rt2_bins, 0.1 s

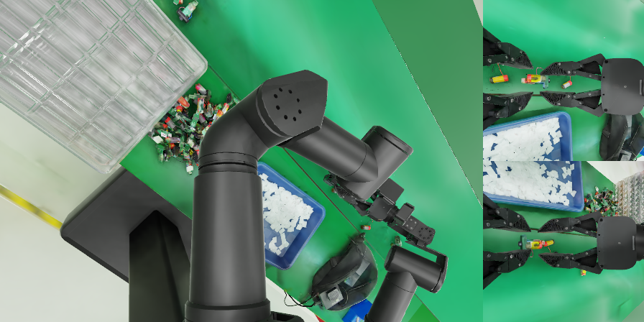R 427 -67 95, -11 63 -77, 99 17 0, 35. L 419 -24 97, 9 -53 -85, -98 -17 1, 47. Camera 127 495 758, 13 -40 -91, 73 -58 36

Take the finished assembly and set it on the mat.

0 125 118 128 129 127 121 255 128 137 131 128 127 134 117
